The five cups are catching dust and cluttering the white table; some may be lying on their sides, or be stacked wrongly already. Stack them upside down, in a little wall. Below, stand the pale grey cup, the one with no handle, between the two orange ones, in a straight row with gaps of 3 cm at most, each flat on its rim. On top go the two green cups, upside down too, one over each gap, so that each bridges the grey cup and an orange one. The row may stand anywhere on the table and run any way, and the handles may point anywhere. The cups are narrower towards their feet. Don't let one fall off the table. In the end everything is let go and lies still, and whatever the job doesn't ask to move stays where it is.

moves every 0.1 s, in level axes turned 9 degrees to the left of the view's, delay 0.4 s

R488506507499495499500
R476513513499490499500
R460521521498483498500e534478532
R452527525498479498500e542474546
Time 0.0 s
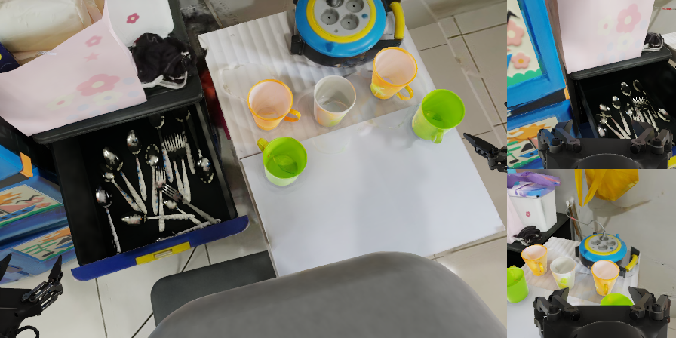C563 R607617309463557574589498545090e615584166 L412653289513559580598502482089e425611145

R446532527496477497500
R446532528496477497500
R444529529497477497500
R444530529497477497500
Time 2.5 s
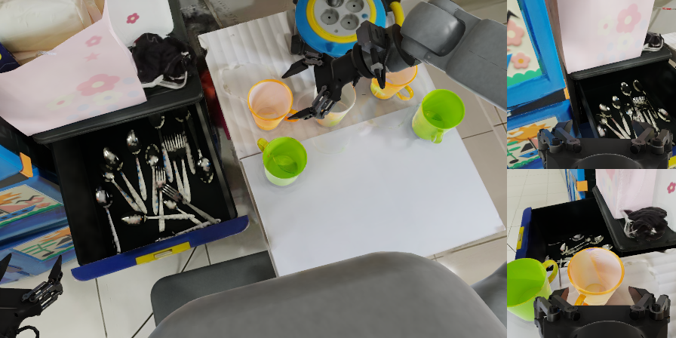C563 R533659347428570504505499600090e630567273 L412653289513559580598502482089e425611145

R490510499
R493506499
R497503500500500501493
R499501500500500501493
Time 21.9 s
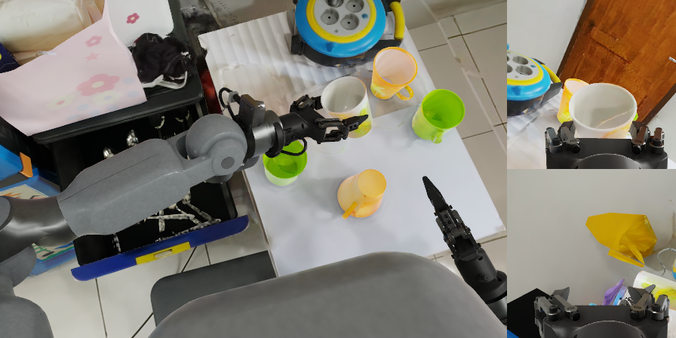C563 R577614287462471588529587540089e616564164 L565640332591530528540446426076e414612282

L503473475483498481490
L503473476483498481490
Re492504493 L504472475484498481490
Re492505492 L503473475484498481490
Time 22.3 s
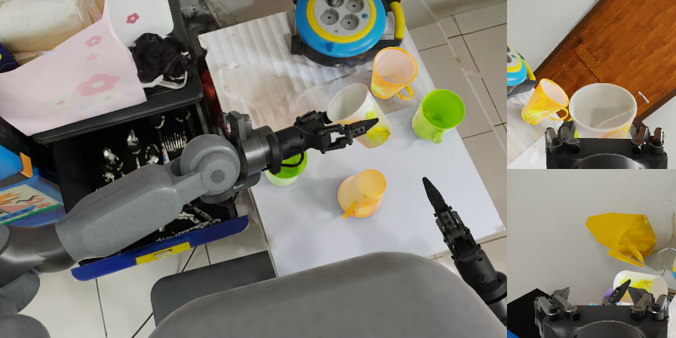C563 R577614287463471588529587540089e615565163 L567629322596510526524422443076e412622272

L503473476485499482490
L504474476486499483490e513525469
L503481483489499488490e512520475
L502487487492500491490
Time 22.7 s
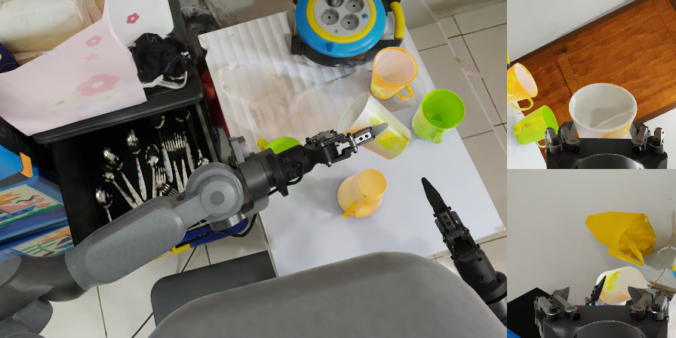C563 R577615287463471588529587540089e614566162 L567619314595491530503407464076e414631262

L500493495497499496490
Re495503495 L501498497
Re495503496 L501499498
L501500498
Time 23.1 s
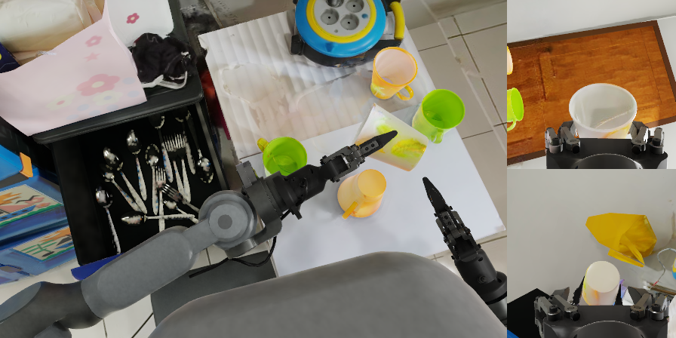C563 R577615287463471588529587540089e613567161 L568611307592479533486403478076e417638253

L501500498
L501500498
hold
hold
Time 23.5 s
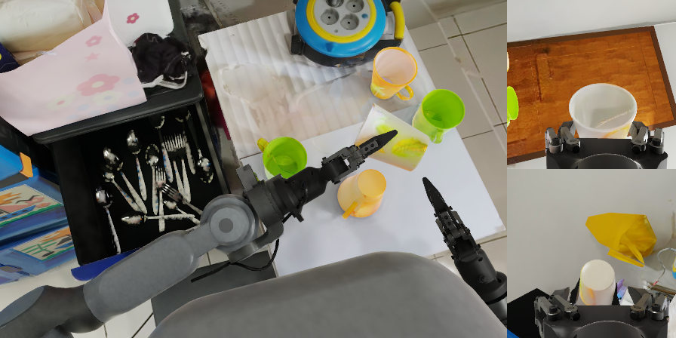C563 R577615287463471588529587540089e612567160 L568611307592478534485403479076e417639252

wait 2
R497498507
R495496513
R490491519
R488489524501500500500
R487488525e505516506
R488488523e505516506
R490489519
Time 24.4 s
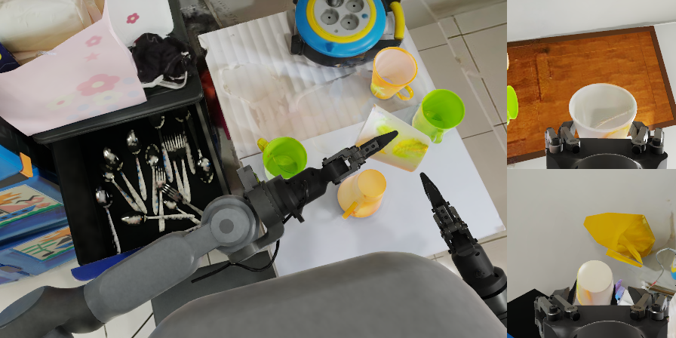C563 R576614291463473589530587539089e612569161 L568611306592478534485403479076e417639252

R490490517
R493493512
R495494507
R497497503501500501493
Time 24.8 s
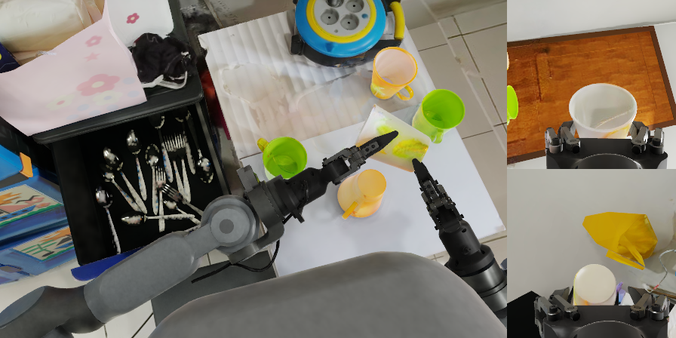C563 R573611300463473589530587539089e614574163 L568611306592478534485403479076e417639252

R498497502501500501493
R498499501501500500486
R498499500500500500486
R498500500500500500486
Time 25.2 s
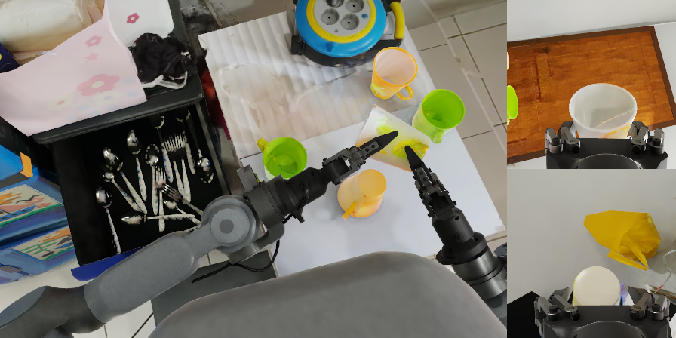C563 R571610303463472589530587540087e616576164 L568611306592478534485403479076e417639252

R499499500500500500486
R499499500500500500486
R499500500500500500486
R499500500500500500493
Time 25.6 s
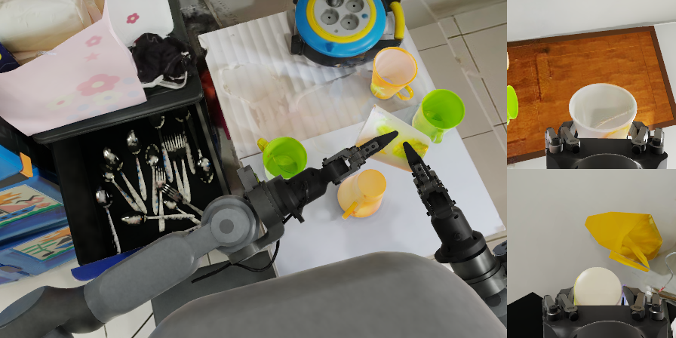C563 R571609304464471589530587540070e616576165 L568611306592478534485403479076e417639252

R500500500500500500493
R500500500500499500493
hold
hold
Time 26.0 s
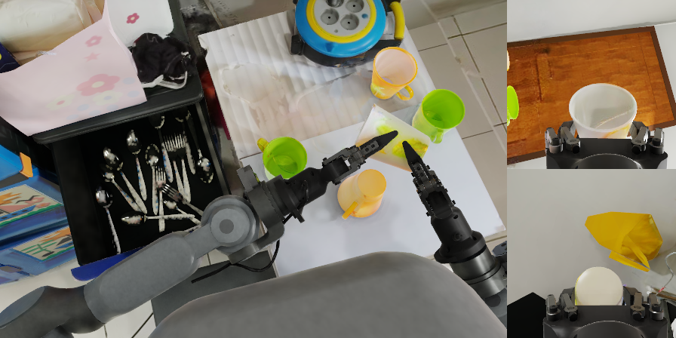C563 R571609304464471589530586540068e616576165 L568611307592479534485403479076e417639252

hold
hold
L500499500500501500515
L500499500500501500515
